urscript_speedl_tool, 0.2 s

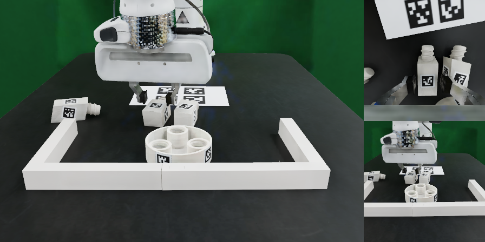R -46 214 605, 4 99 13, 98 -1 -22, 41. Camera 263, 0 40 92, 100 0 0

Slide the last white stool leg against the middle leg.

speedl(in_tool([0.002, -0.073, -0.021, -0.01, -0.01, 0.00]), a=5)
rq_move(179)
